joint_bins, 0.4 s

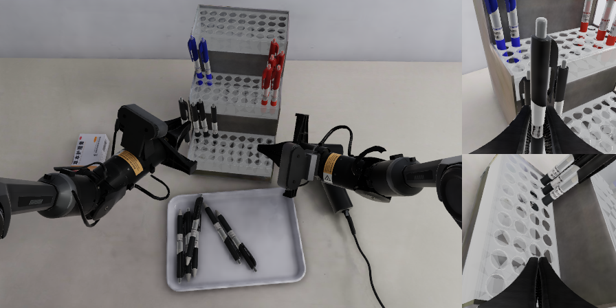R joints 14 127 -56 -57 -49 -24, 423 -36 75, 45 80 -38, 74 -11 66, 0. L joints -15 108 -38 22 -48 -10, 420 125 152, 81 -51 -28, -54 -84 -3, 10. Camera 12 5 718, 52 4 -85, 4 -100 -2

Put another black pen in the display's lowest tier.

128 128 128 128 128 128 0 126 135 119 124 130 129 0
